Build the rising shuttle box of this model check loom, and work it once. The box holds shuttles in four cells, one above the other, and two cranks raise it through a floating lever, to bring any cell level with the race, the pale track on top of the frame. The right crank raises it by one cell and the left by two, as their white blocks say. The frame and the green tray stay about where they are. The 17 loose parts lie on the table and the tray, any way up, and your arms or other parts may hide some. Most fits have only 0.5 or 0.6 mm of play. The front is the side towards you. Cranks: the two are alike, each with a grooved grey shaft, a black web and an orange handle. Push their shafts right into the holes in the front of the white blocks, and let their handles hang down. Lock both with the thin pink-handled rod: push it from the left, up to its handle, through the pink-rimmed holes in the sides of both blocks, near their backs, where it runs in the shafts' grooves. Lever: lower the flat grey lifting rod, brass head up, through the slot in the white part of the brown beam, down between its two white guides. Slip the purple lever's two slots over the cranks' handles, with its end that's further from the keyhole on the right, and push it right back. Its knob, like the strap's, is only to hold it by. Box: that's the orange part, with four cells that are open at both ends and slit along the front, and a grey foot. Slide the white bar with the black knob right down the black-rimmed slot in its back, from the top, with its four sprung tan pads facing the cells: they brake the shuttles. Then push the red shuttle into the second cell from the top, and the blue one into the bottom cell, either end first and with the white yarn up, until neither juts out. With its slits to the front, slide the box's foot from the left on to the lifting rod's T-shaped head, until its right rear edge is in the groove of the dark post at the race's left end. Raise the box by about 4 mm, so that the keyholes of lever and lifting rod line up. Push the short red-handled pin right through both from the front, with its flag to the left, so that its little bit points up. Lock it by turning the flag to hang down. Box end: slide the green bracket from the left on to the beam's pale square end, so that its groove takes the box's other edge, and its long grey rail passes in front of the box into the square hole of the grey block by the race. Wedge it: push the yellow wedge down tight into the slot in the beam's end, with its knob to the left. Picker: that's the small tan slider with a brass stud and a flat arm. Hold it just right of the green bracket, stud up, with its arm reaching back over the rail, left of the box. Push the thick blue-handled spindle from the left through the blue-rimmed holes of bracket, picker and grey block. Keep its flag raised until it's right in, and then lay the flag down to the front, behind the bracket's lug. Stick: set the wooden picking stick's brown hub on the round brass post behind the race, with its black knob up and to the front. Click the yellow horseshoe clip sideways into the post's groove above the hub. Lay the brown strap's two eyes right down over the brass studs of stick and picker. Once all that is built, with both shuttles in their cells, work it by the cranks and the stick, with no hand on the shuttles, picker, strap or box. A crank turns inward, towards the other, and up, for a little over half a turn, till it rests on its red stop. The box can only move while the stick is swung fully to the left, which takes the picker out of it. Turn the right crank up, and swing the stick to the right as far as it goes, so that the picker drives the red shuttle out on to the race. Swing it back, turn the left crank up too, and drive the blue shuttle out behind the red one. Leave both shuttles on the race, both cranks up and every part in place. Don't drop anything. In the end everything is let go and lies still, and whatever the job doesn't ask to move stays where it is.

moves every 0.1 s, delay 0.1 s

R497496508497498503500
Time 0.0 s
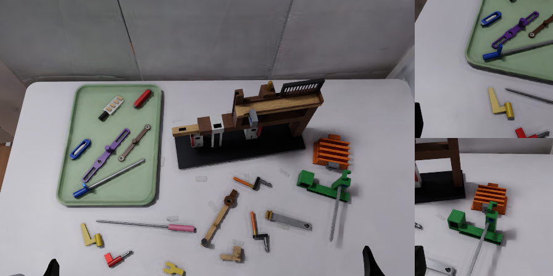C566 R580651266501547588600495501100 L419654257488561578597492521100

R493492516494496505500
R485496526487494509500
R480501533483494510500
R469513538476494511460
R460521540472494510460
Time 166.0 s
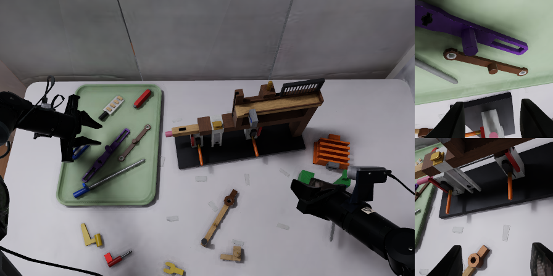C566 R547666300452558566585548520047 L427693339557581513497486599039

R497499499 L492520495487489500500
R497500499 L497520497491493500500
R498500499 L499513499495496501500
R498500499 L498506500498498501500
R497500499 L498501500
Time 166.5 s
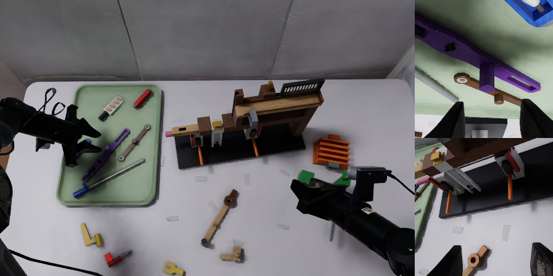C566 R547665300452558566586548520047 L425701337556582508484501599039

R497500499
R497500499
R498500499
R498500499
R498500499
R498500498
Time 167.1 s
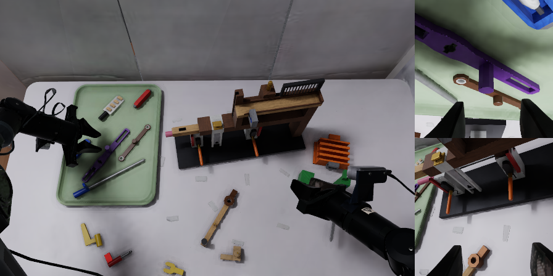C566 R547665300452557567585548520048 L425701337556583508484501599039

R498500498
R498500499
R498500499
R498500499
R498500498 L504511500499499501500
R498500498 L508523499499498503500
R498500499 L510527499499498503500
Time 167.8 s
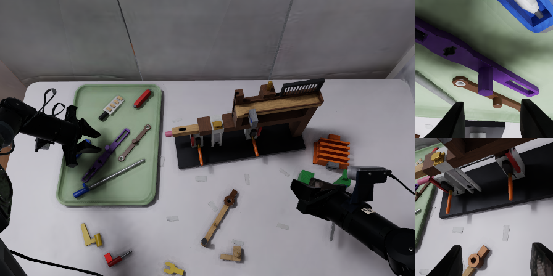C566 R547665300452557567585548520048 L425702338555583509483501598039

R498500499 L511526498
R498500499 L509518499
R498500499 L508512500
R498500499 L506507500
R498500499 L505505499
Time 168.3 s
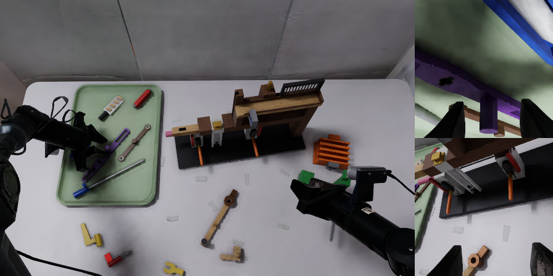C566 R547665300452557567585548520048 L427710337552585508480502598039

L504503499
L504503499
L504503499
L504502499
L504502499
L504502499
L504502499
L504502499
L504502499
L503501499
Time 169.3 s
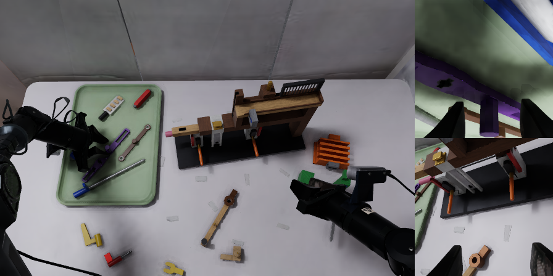C566 R547665300452557566585548520048 L428710337552585508481502598039

hold
hold
hold
L500501500500499501461
L500501500500499501461
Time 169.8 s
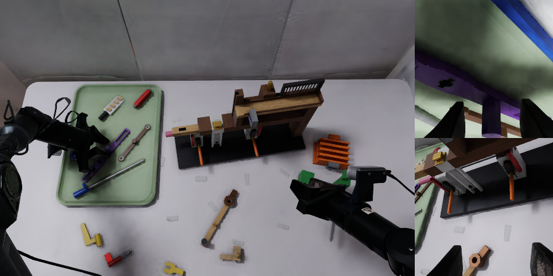C566 R547665300452557566585548520048 L428711337553585508481502598031

L499500500500500501477
L499500500500500500489
L499500500500500500489
L498501501501499501489
L498483499
L497465497501500501490
L498447484502500501490
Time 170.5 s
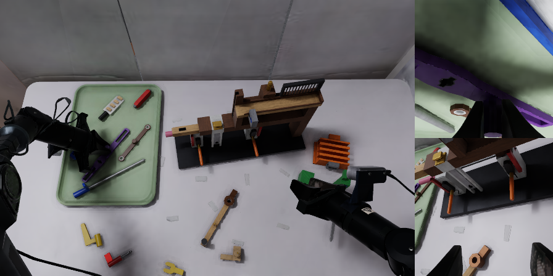C566 R547665300452557566585548520048 L428709337552585509481501598012

L500436470
L503437456502500499490
L504442449502499499490
L511451445505500500490
L519456444508501501490
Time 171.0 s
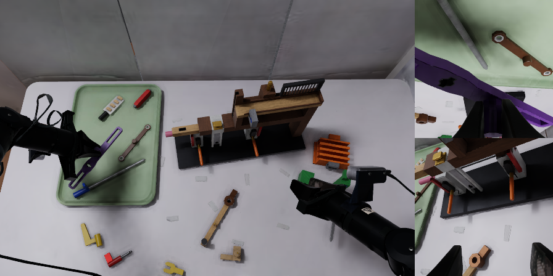C566 R547665300452557566585548520048 L430685324552584514481495598012

L538475464516507504490
L554491487524511508490
L563503508529514511490
L564507518531514512490
L563506517532514512490
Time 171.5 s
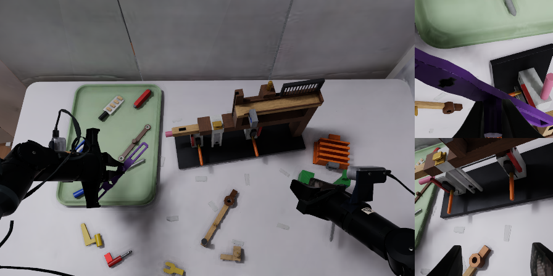C566 R547665300452557566585548520048 L451679313547584527497471596012

L563505514532514512490
L560502506532514513490
L557501499532513513490
L552499493531512513490
L549497490531511514490
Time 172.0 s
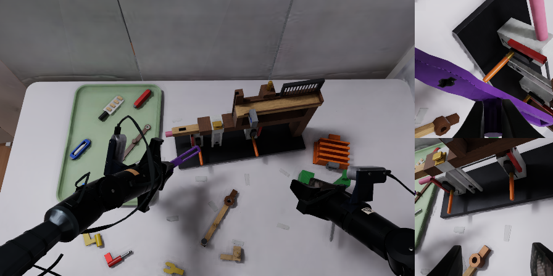C566 R547665300452557566585548520048 L480682313541574554529434569012

L547495491532510515490
L545495492533508515490
L548504502532505516490
L552513511531502517490
L553523517528500516490
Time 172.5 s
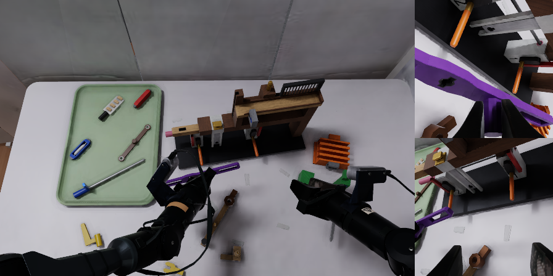C566 R547665300452557566585548520048 L499685310535558574552423536012

L550531518526498516490
L539531515522498513490
L530528512520498511490
L517514516514498506490
L508503521509499503490
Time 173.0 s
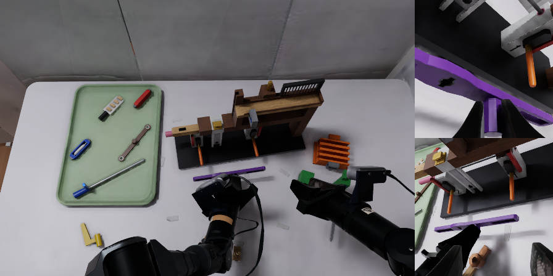C566 R547665300452557566585548520048 L516701315523541588569430515012

L504495517506499500490
L503492512504499499490
L503491508504500499490
L504492505503501499490
L503492505503500499490
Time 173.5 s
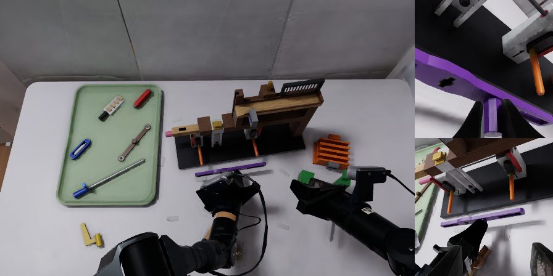C566 R547665300452557566585548520048 L517703318521538590571431513012

L503492505503500499490
L503492505503500499490
L503492505503500499490
L503492505503500499490
L502494504
L502495504
L502495503
L502495503
L502495503
L502495503
L502495503
L502495503
L502495503
L501496503
